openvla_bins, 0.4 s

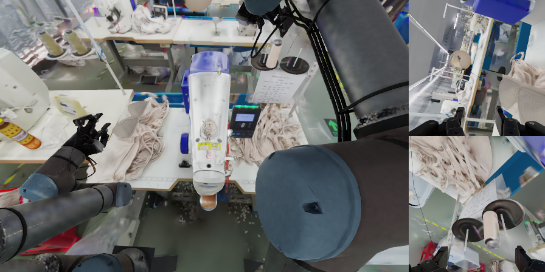R 235 -366 551, 54 13 83, -60 -63 49, 88. L -405 -62 638, 8 -68 73, 22 72 65, 44. Camera 754, -3 -59 -81

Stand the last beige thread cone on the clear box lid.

136 122 143 128 128 128 255 128 128 128 128 128 128 127
